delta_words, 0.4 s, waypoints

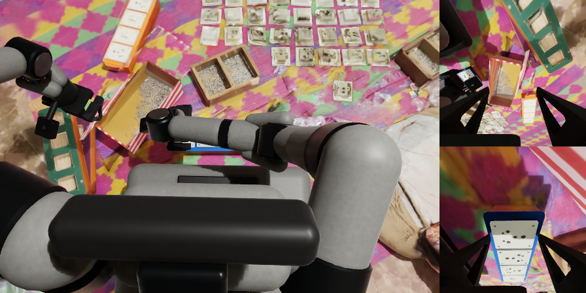R -135 923 329, 8 100 0, 1 0 100, 89. L -371 745 333, 0 100 0, -93 0 37, 89. Camera 986, -3 95 30, 100 3 0

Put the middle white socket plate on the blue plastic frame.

R right 5 up 60 tipaway 0 open 1 L right 0 open 1
